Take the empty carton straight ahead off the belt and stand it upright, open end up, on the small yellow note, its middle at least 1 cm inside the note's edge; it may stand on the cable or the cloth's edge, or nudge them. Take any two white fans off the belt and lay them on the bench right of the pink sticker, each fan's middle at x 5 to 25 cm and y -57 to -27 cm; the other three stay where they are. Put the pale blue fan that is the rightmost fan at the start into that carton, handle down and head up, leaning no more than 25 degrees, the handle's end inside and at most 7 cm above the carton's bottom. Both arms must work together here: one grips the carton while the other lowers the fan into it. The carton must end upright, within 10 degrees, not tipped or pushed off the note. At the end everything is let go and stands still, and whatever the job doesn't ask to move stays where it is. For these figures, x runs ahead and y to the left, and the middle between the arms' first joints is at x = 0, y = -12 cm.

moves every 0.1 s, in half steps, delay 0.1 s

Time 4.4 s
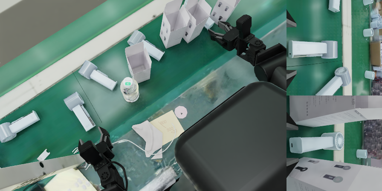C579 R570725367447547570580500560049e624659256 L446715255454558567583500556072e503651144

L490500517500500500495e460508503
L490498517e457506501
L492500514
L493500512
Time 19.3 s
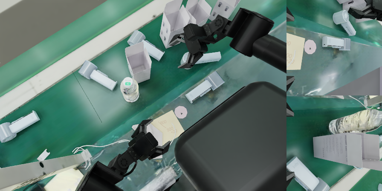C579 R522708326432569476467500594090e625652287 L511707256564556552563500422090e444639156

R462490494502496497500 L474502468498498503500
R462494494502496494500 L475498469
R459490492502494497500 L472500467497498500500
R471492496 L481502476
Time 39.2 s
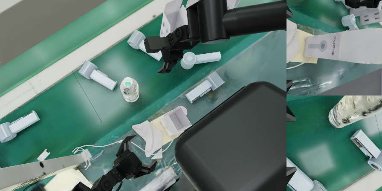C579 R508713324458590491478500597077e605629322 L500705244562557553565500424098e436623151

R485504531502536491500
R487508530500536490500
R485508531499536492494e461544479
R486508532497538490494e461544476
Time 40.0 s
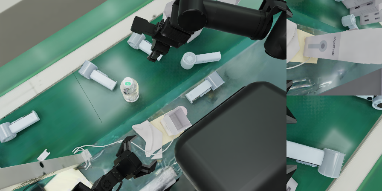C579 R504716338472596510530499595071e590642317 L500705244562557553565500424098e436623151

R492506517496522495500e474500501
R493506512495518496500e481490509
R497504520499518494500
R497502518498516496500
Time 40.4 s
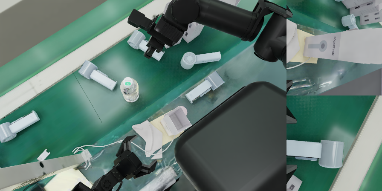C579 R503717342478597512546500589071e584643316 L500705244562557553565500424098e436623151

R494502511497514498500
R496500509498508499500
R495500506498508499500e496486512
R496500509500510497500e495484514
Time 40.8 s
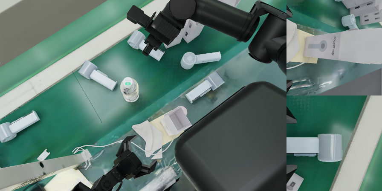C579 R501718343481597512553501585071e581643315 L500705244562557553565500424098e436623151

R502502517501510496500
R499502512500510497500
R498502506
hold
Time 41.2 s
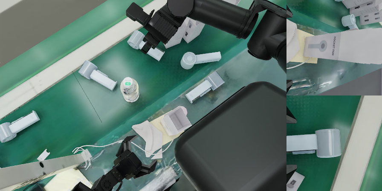C579 R502718345484598513559499581071e579642317 L500705244562557553565500424098e436623151

hold
hold
R503512502502494504500
R507524500502490507500
R511538498503492502500
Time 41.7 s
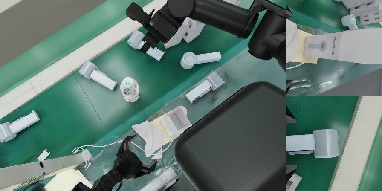C579 R501719346481597513557500582071e580642317 L500705244562557553565500424098e436623151

R507546498
R501544496
R500542497
R498536499
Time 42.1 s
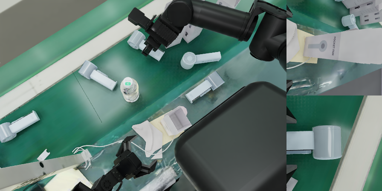C579 R502727346480597514555500583071e580642316 L500705244562557553565500424098e436623151

R500530500
R498516499500498500460
R500506497500498500460
R500500500500500500460
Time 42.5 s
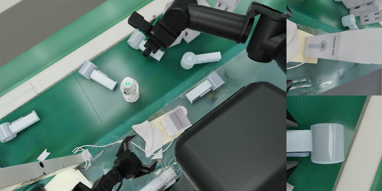C579 R501732346480597513555500584051e578643315 L500705244562557553565500424098e436623151

R500500500500500500460
R500500500500500500460
R500500500500500500460
R500484500
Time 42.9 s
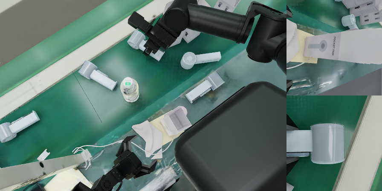C579 R501732346480597513554500584043e579643315 L500705244562557553565500424098e436623151

R500466500
R498440503
R498422503
R495420506
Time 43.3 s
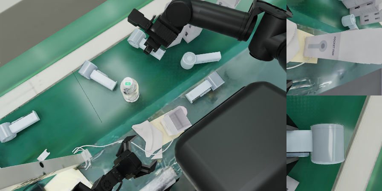C579 R502724345481597513554500584043e580642316 L500705244562557553565500424098e436623151

R495428506
R496460505
R498486503
hold
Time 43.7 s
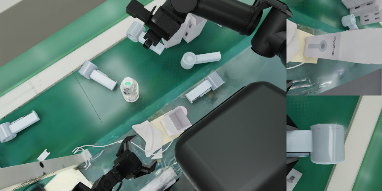C579 R501713346480597513555500584043e582640318 L500705244562557553565500424098e436623151

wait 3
R514496481502496501490
R529490461502494501490
R541492448500492503490
R543492445500490503490
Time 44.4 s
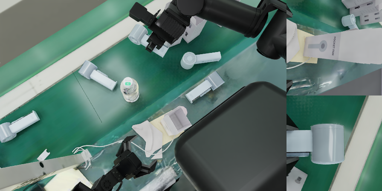C579 R505711341479597514552500585043e587641317 L500705244562557553565500424098e436623151

R546492445502490501490e566494494
R543492445500492503490e565490496
R548494446502490501490
R546494442502490501490
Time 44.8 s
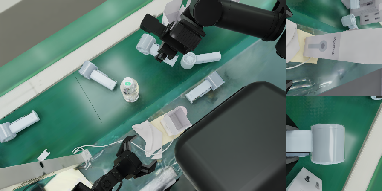C579 R513709330476596513546500589043e600641315 L500705244562557553565500424098e436623151

R543492442500490503490
R543490445500490503490
R544490443500492503490
R544490443500492503490
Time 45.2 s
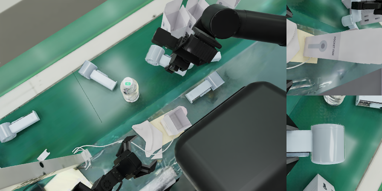C579 R522707319473595512540500592043e612640312 L500705244562557553565500424098e436623151

R546492442500490503490
R543492445502490501490
R546494445500488500490
R549496447499486502490
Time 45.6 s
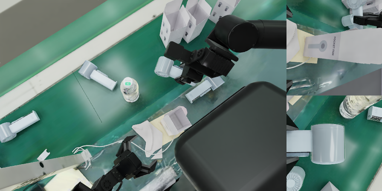C579 R530705308470595511534500594043e622636309 L500705244562557553565500424098e436623151

R551498448499486502490
R554502448500484500490
R556506452500482500490
R560508452500480497490
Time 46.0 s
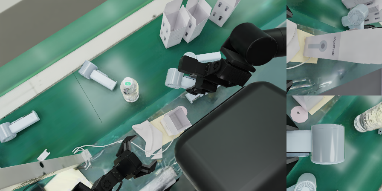C579 R540704299468594508523499597043e631628307 L500705244562557553565500424098e436623151

R563514455498478496490
R561518458498476496490
R565524463499474494490
R565526466498472493490
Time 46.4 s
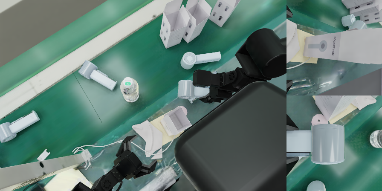C579 R551707292468595504507498600043e639618306 L500705244562557553565500424098e436623151

R567530470498470493490
R565532476498470493490
R566534474499470492490
R566534474499470492490
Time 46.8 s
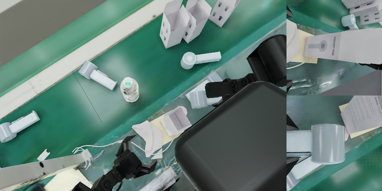C579 R563713288471596497485498599043e642610306 L500705244562557553565500424098e436623151

R561540475499474492490
R551542481499480494490
R534530485498488496490
R523528489498494496490
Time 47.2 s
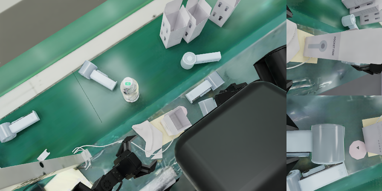C579 R573720284476597493468499595043e644608305 L500705244562557553565500424098e436623151

R509530494
R508530493
R505524494
R506520495498498499490
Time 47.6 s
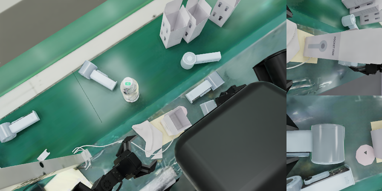C579 R575725284477597493466499594043e644611304 L500705244562557553565500424098e436623151

R505512494
R504510495
R501512496
R501514496
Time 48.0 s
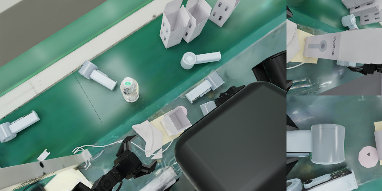C579 R576727284477597492465499594043e644613303 L500705244562557553565500424098e436623151

R501512496
R501512496
R501510496
R502506494
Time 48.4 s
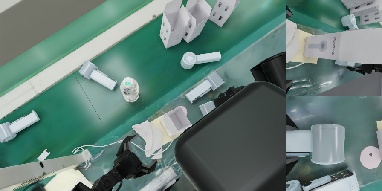C579 R576730284477597492465499594043e643614302 L500705244562557553565500424098e436623151

R502502497
R502502497
hold
R502502497
hold
R502500497
hold
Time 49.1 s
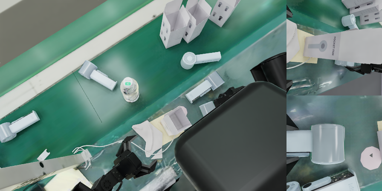C579 R576730284477597492465500594043e643615302 L500705244562557553565500424098e436623151

hold
hold
R500500497500500500526
R500500497500500500526
R500500500500500500523
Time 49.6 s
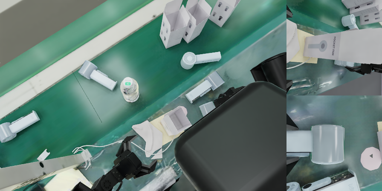C579 R576730283477597492465500594053e643615302 L500705244562557553565500424098e436623151

R500502500500500500507
hold
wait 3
R504474501 L512506514500504500500
R508446503 L521510528500510500500
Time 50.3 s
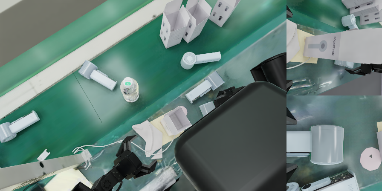C579 R576729283477597492465500594067e644614303 L500705244563558552564500423098e437624151

R506430512 L523508537501510498500
R501428518 L518506533503508500500
R497446518 L511504523
R483466532504502498500 L510504520500504500500
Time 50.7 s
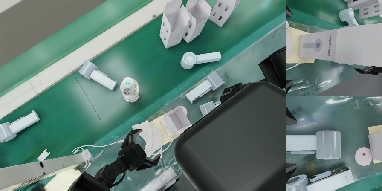C579 R577717284478597491465501594067e644603305 L504707249566557548559500419098e440632153

R471474546504506495500 L512506521500508500500
R456484557504506498500 L515504524501508498500
R452496559504506498500 L512506524502506501500
R452504559504508498506 L510506520
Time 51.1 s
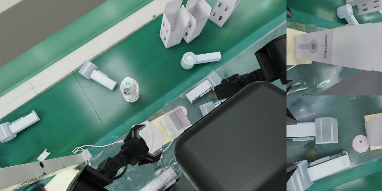C579 R573713292481598493469501595067e643604307 L507709252569557545555500416098e441636156

R449504559504508498506 L510502517500504500500
R452504559502506497506 L508502513
R450504560504506498500 L506502515502504501500
R452504561505508496500 L507504510
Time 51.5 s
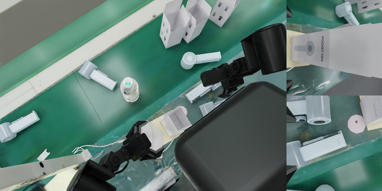C579 R564715302484599494473501596074e638616308 L509709255569558543553500415098e443640158

R452504559502508497500e464558505 L507502510501504498500
R450502557502506497500e460552507 L506502509
R454504555502508497500 L504502511
R453504557502506497506 L502500507
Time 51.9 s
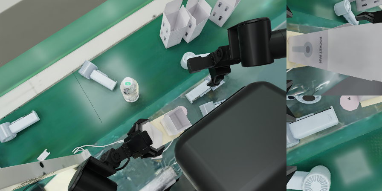C579 R556716313488599496478501598075e631626309 L510710256571557542551500414098e443642160

R457504555502506497506
R471500536
R475500531503504500500
R476502532502504497500
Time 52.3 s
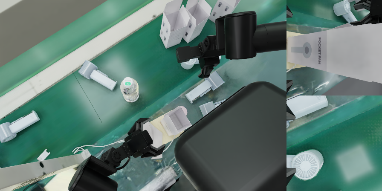C579 R549717322490599498482500598080e623631312 L510710257571557542551500414098e444642160

R473502533502504497500
R481500523
R486500519
R488500516500502497500
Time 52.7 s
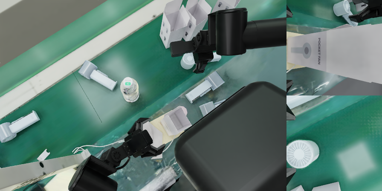C579 R545718327492600499484500599080e618633314 L510710257571557542551500414098e444642160

R488498516
R488498513
R492500514
R492500511500502500500
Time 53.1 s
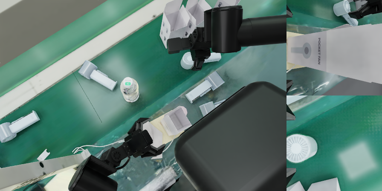C579 R543718329493600499485500599080e615633316 L510710257571557542551500414098e444642160

R492500511e488490513
R492498511e488490513
R494496515503502500500
R497498508
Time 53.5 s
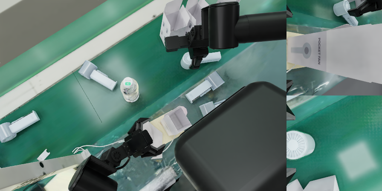C579 R542719331493600498485501599080e613632317 L510710257571557542551500414098e444642160

hold
hold
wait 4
L512504507
L525508513
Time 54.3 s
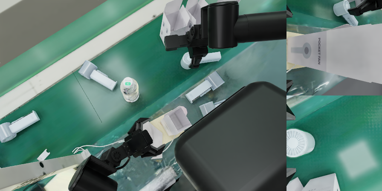C579 R542718331493600499486500599080e613633317 L510710257571557542551500414098e444643161

R500514500 L532508517
R499528502 L531510518
R498538499 L532510521
R498540499 L532508521
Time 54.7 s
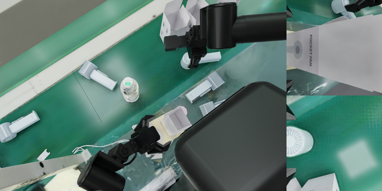C579 R541722332493600499486500599080e612634317 L516713260571557541551500414098e447647163

R498536499 L527506517
R501532498 L522506514
R501518498500500500460 L513504510500502500460
R502508497500500500460 L504500505500502500460
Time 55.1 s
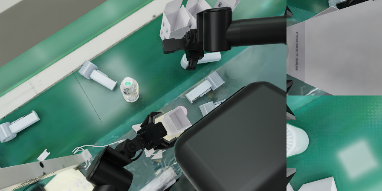C579 R541728332493600499487500599075e610636316 L521714263571557541550500414093e450651166

R501502498500500500460 L499500502500500500460
R501500498500500500460e496494505 L500500500500500500460
R501500498500500500460 L500500500500500500460
R500500500498498499460 L500500500500500500460
